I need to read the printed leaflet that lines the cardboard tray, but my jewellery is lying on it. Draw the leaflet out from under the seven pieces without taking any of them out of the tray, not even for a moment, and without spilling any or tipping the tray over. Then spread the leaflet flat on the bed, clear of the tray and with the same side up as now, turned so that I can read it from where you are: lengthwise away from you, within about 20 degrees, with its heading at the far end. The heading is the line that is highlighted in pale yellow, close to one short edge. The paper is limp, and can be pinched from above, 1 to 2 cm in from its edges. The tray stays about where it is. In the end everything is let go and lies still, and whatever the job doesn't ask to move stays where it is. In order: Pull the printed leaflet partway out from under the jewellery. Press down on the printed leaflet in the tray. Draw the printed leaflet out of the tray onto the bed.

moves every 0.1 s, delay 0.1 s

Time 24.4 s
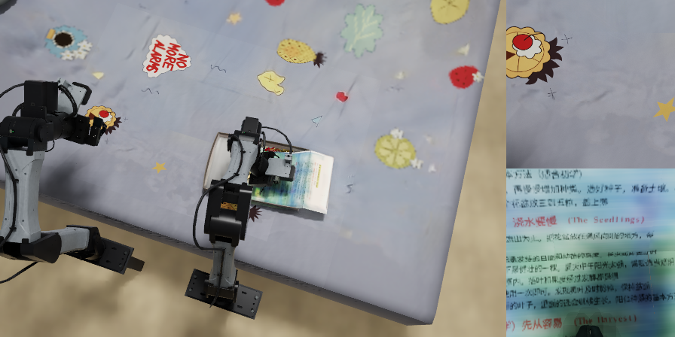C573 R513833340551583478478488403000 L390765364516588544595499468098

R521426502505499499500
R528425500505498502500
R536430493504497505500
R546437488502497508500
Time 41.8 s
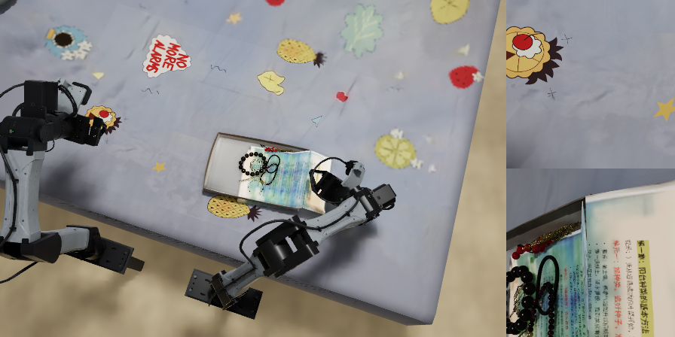C573 R542814339460560570570569481078 L390765364516588544595499468098

R500503500
R500503500
R500503500
R500503500
R500503500
R500503500
R500503500
R500503500
R500503500
R500503499
R500503499
R500503499
R500503499
R500503499
R500502499
R503505498
R506508498
R512514496
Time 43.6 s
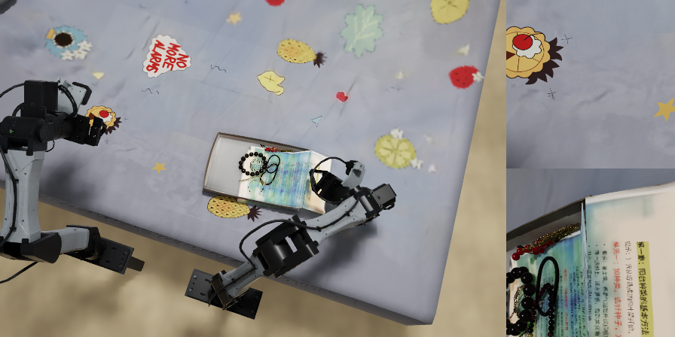C573 R542815340460560570570569481078 L390765364516588544595499468098

R518518495
R515520495
R510520495
R500517497
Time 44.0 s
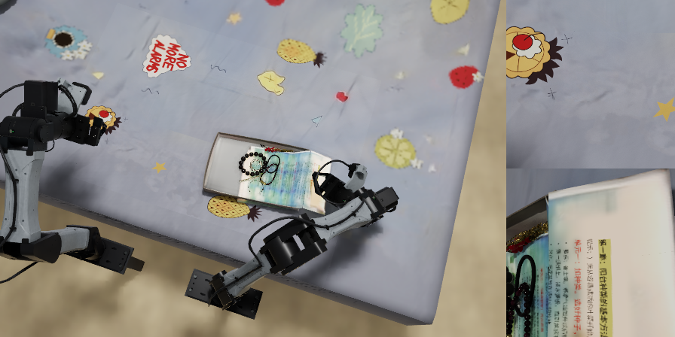C573 R544821339459559569568570480078 L390765364516588544595499468098

R494518498
R491514499
R492507500
R492497503
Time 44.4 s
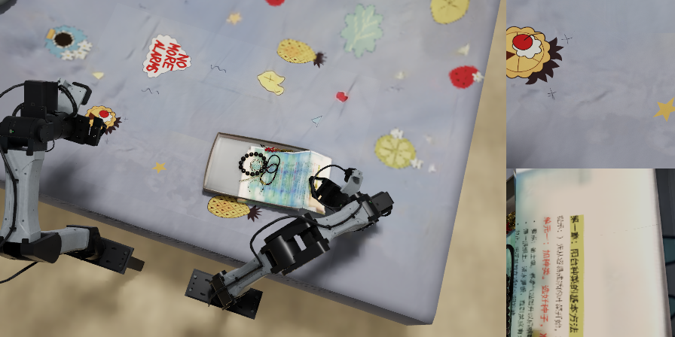C573 R542827337458559569568571480078 L390765364516588544595499468098

R491490505501501497500
R492482506502501496500
R493477505502501496500
R496475504502501497500
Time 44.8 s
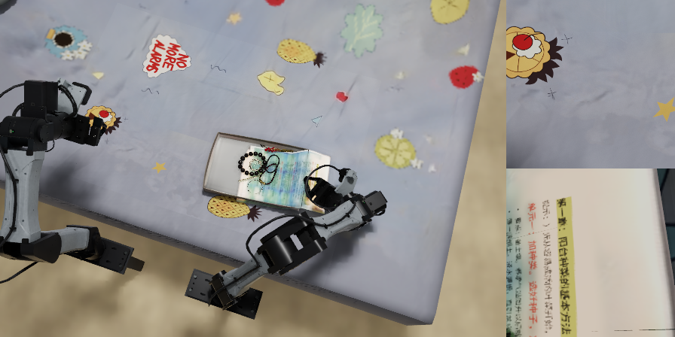C573 R538828338458560569568571480078 L390765364516588544595499468098

R500474503
R501473502
R501471503
R502470503
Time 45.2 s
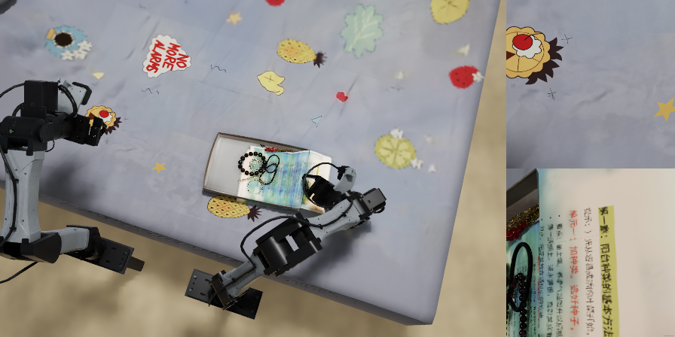C573 R538824339459560569568571479078 L390765364516588544595499468098

R502471503
R501476502
R501480502
R501483502
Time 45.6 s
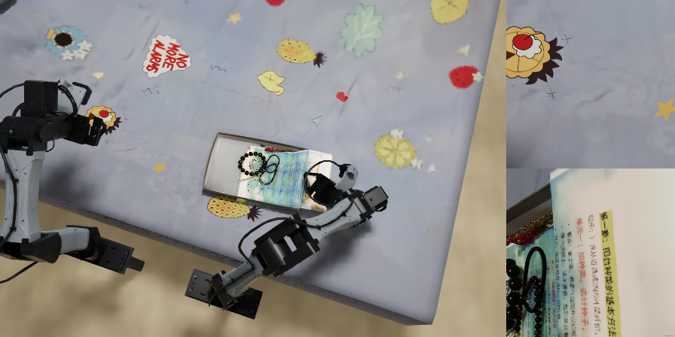C573 R538821339459560569568571479078 L390765364516588544595499468098

R501483502
R502484502
R502484503501500497500
R502485503502500497500
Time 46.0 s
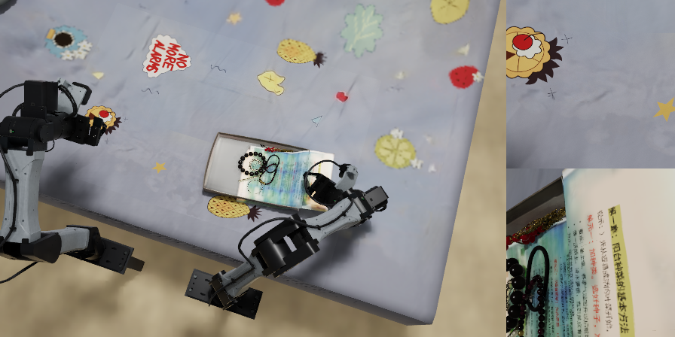C573 R538820339459560569568571479078 L390765364516588544595499468098

R501489502
R500496500
hold
R500503499
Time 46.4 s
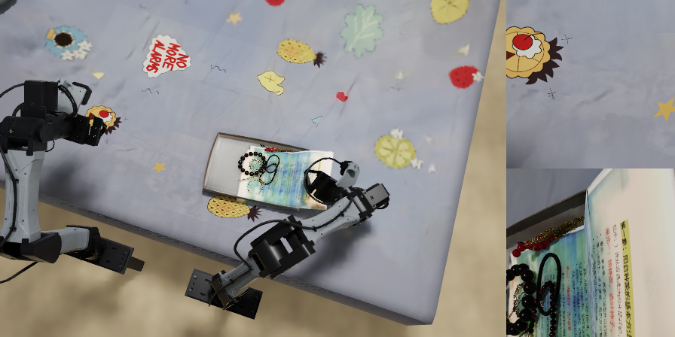C573 R538816340461560570570569480078 L390765364516588544595499468098

R500502500
R500502500
R500502500
R500502500
R500502500
R500502500
R500502500
R500502500
R500502500
R500502500
R500502500
R500502500
R500502500
R500502500
R501502499499500501460
R501502499499500501460
R503502499499500501460
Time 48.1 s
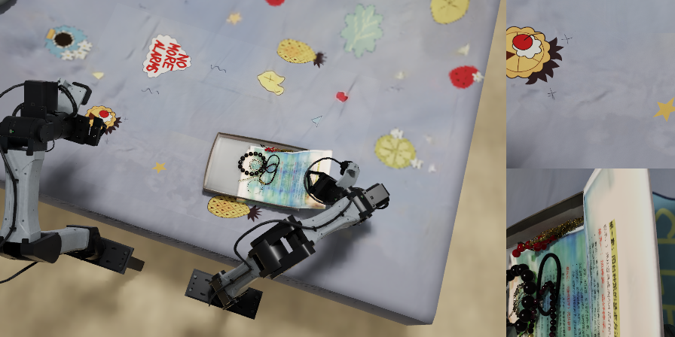C573 R538816340461560570570569480049 L390765364516588544595499468098

R504502499499500501461
R505501499500500500470
R505500499500499500494
R504499499500499500494
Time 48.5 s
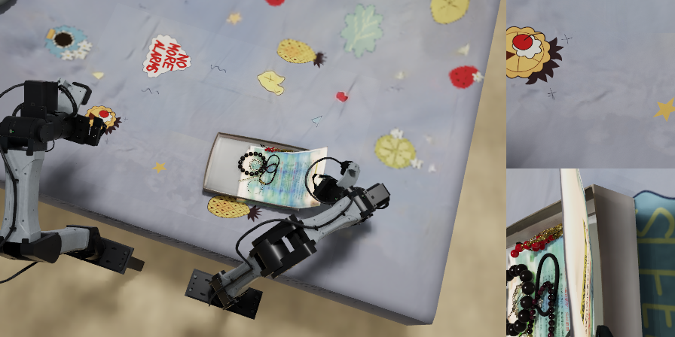C573 R539816340460560570569570480007 L390765364516588544595499468098

R503499499500499499494
R502500498
R502500498
R502500498
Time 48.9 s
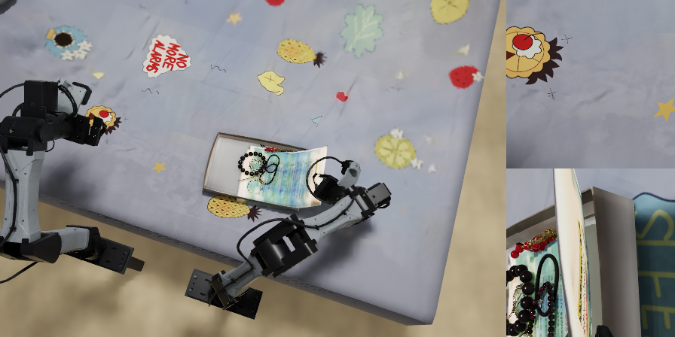C573 R539816340460560569569570480007 L390765364516588544595499468098

R502500498
R502500499
R502500499
hold
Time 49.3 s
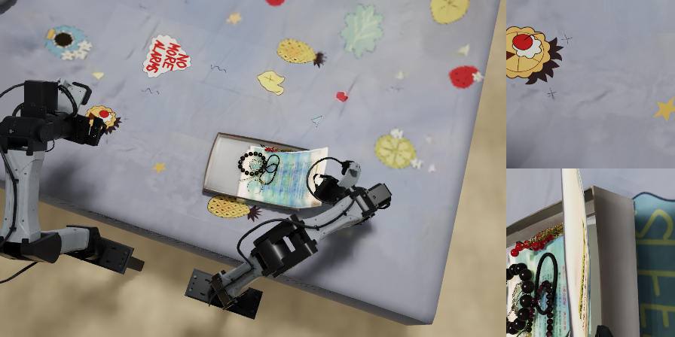C573 R539816340460560569570569481007 L390765364516588544595499468098

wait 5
R499499500
R498497501500500499494
R496491502499500497494
R493486502499500495494
R490477504499500492494
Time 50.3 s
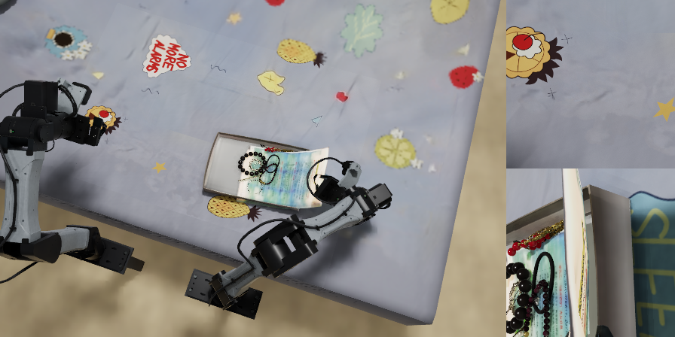C573 R540817340460561569570569480007 L390765364516588544595499468098

R486467505500500489494
R480460507500499486494
R478458507499499485494
R476461507498500485494
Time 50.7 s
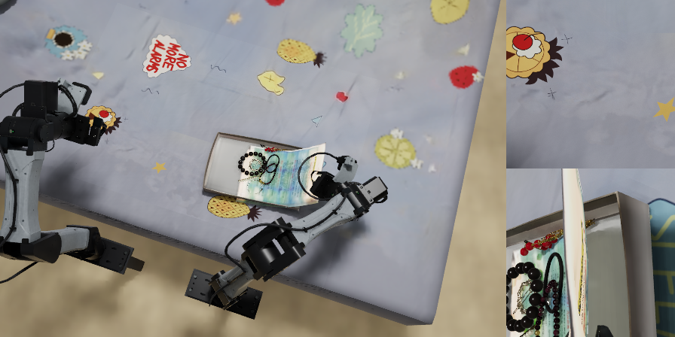C573 R536809341465565567576561480007 L390765364516588544595499468098

R476465507498500485494
R475467506498501485494
R476467506498501483494
R477466506498501482494
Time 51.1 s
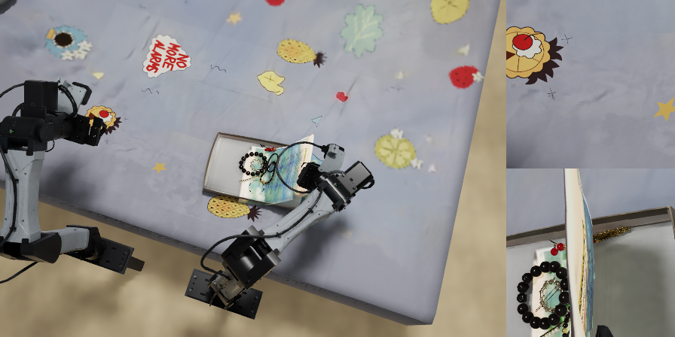C573 R528798343473572564585549481007 L390765364516588544595499468098

R478464506498501482494
R482462506499502482494
R485459505499502482494
R489454505500502482494
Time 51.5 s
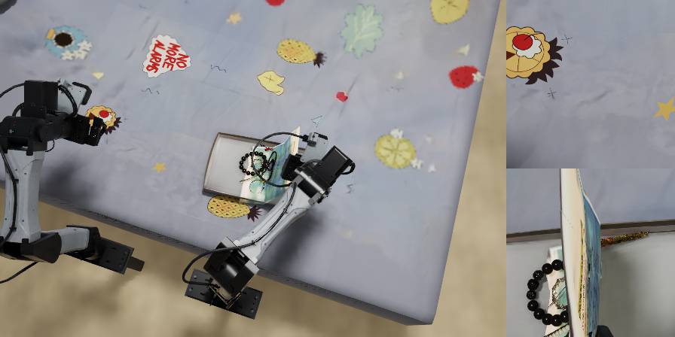C573 R520790346483578561592534482007 L390765364516588544595499468098

R490450504500502482494
R492449503500502483494
R493449501500503485494
R495451499500503487494
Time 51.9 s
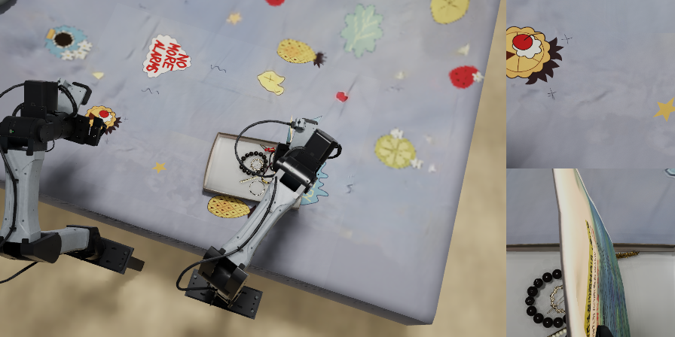C573 R517776349495580559597518483007 L390765364516588544595499468098

R497456499499503489494
R498466499498502492494
R499476500497502495494
R499487499497502497494
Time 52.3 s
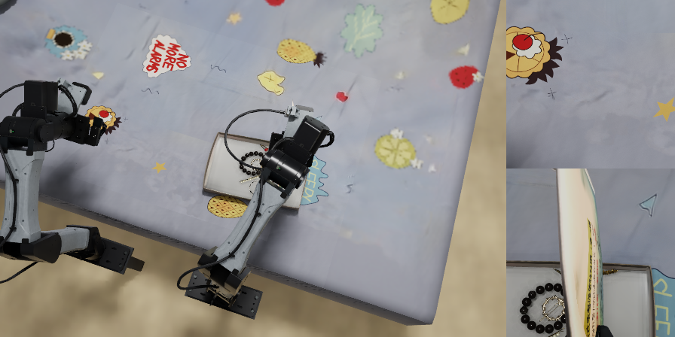C573 R517761350505579561598506483007 L390765364516588544595499468098

R498490499498502498494
R497494499
R498494501
R498496502
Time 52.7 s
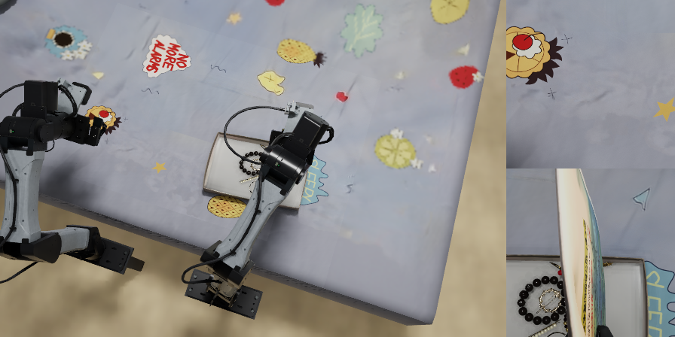C573 R517759349507582558598505482007 L390765364516588544595499468098

R499495503
R499495504
R499494504
R500494504
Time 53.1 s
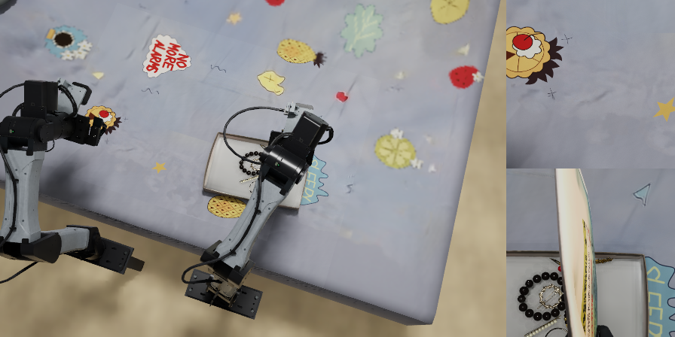C573 R516759348507582557598505482007 L390765364516588544595499468098

R501494504
R501495503
R501495502
R500496501
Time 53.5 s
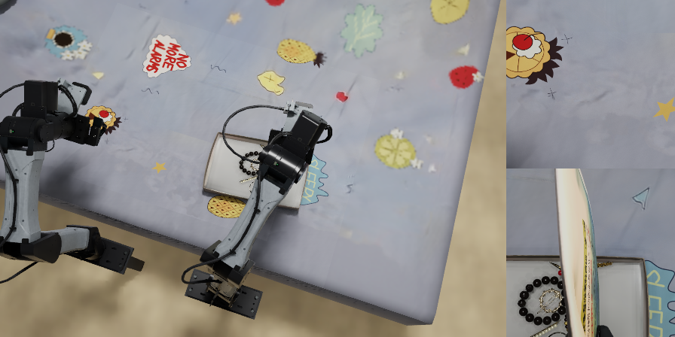C573 R516759349508581558598504481007 L390765364516588544595499468098

R500497499
R499498499
R499498499
R499498498
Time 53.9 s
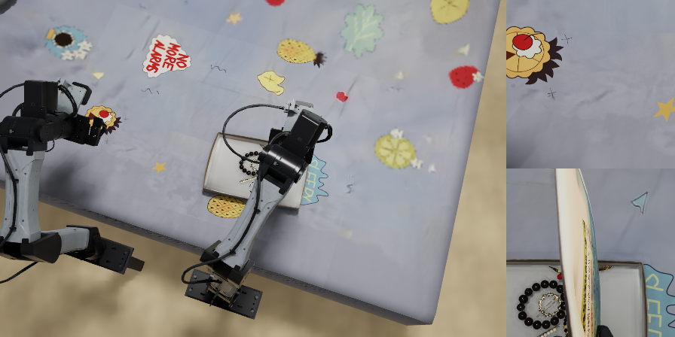C573 R517758350508581558598504481007 L390765364516588544595499468098

R499498498
R499499498
R499499498
R499499499
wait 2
R500502500
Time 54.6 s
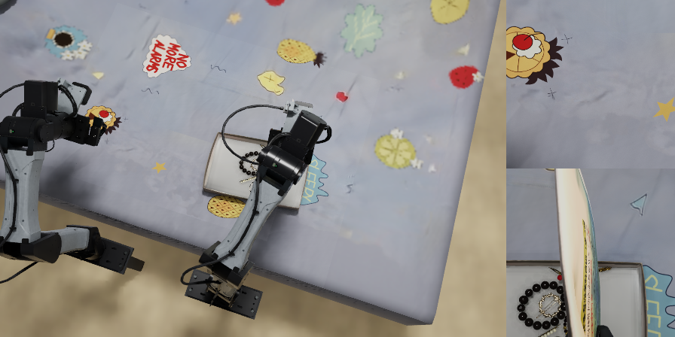C573 R516757349509580559598504481007 L390765364516588544595499468098

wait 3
R497502499499498500494 L497500500500499500500
R493502498499497500494 L493500500500497500500
R484501496500494500494 L484500501500494500500
R476501494500491500494 L476500501500491500500
R465498492501487500494 L467500501500487500500
R458495491502484500494 L462500500500485500500
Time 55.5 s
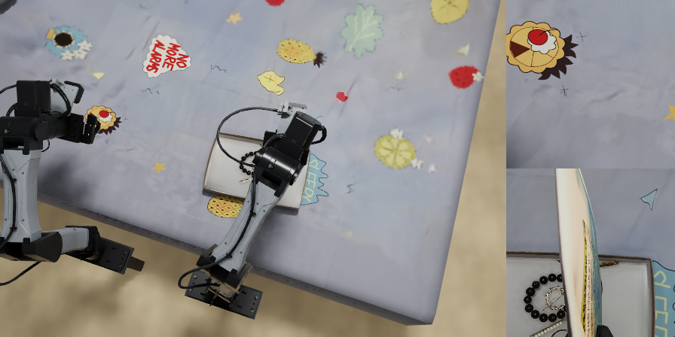C573 R512758348506581558599503485007 L385765365513588546597499476098

R447496489502480500494 L459500498500483500500
R440498487502477500494 L458500496500483500500
R430499484502474500494 L463500495500485500500
R425499483502472501494 L468500495500487500500
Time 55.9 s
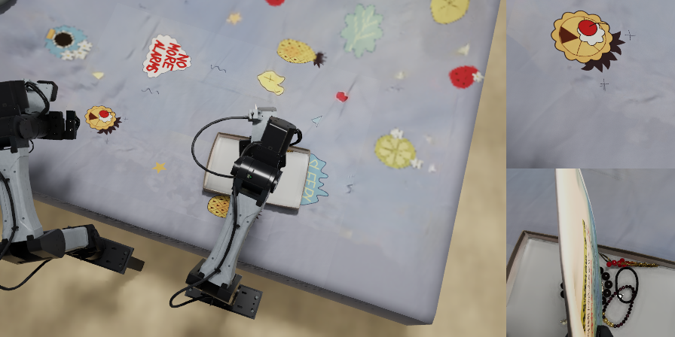C573 R496756345495579561600502505007 L371765365504588547600499494098

R422499482502471501494 L478500496500491500500
R422500482501470501494 L485500497500494500500
R422502481500470502494 L492500498500497500500
R422504481499471502494 L496500499
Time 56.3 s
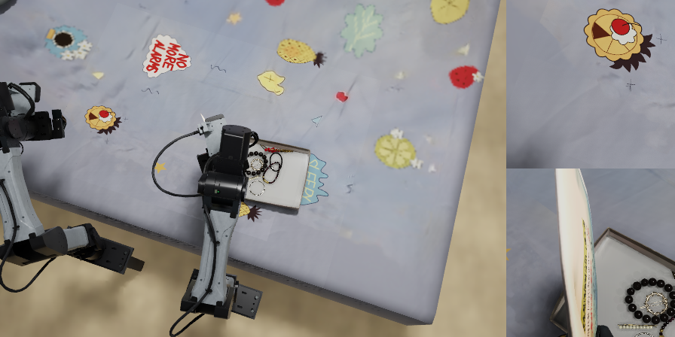C573 R470755340477577559593500536007 L364765364499588547600499505098

R423505480499472502494 L498500500
R423505480499472502494
R426504483499473503494
R427504486500475503494
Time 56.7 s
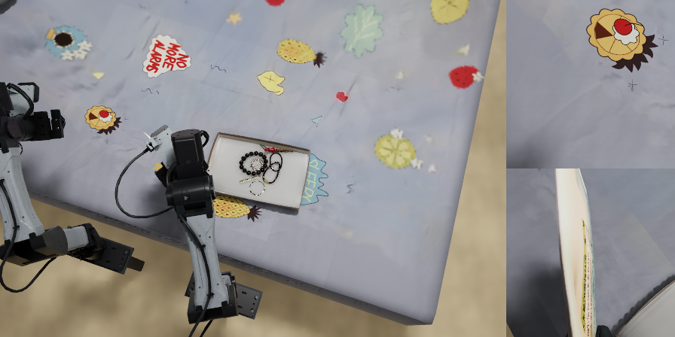C573 R443755333458577547575501566007 L363765364499588547600499505098

R433509493498477504494
R438513500498479504494
R449518510497482504494
R456520515498483504494
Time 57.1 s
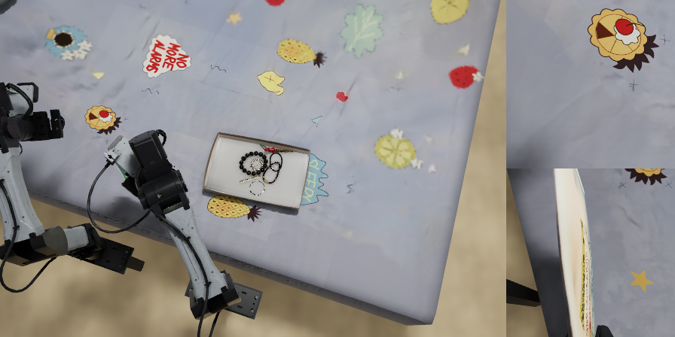C573 R422758329445577534556503583007 L363765364498588547600499506098

R467525522498485504494
R475528527498486504494
R487535534498489504494
R497541540497491504494
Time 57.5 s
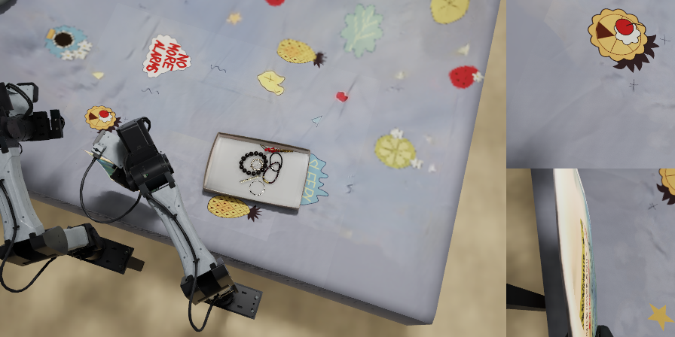C573 R413765336440576524544506590007 L363765364498588547600499506098

R508547546496494504494
R511548549496495504494
R512549548496496504494
R513549546496496505494
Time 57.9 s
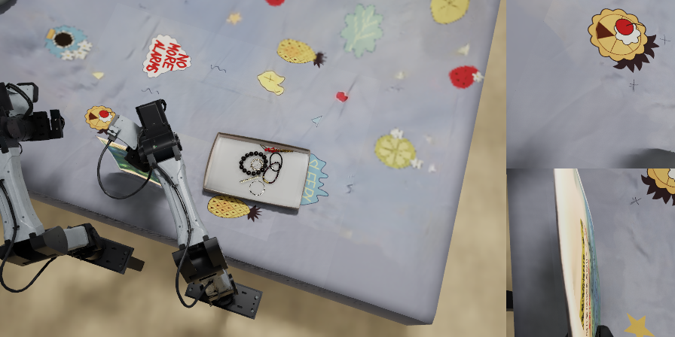C573 R417779350438576519542511590007 L363765364498588547600499506098

R513549544496496505494
R513548543496496505494
R512547543497496505494
R512544543498496506494
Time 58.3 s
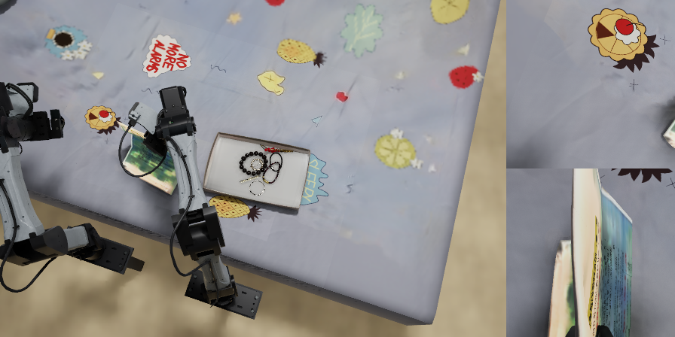C573 R423796364437576514541517589007 L363765364498588547600499506098

R512543540498496506494
R512544538497497505494
R511542534496497505494
R510541530495497505494
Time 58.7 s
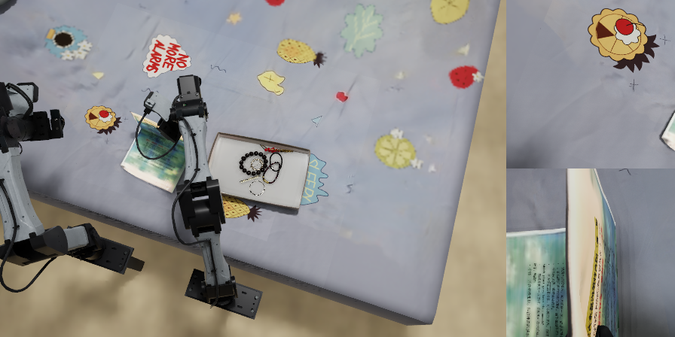C573 R428810378435575513540520589007 L363765364499588547600499506098

R510536524495497505494
R509534518494498505494
R508530511493498504494
R506528506492498504494
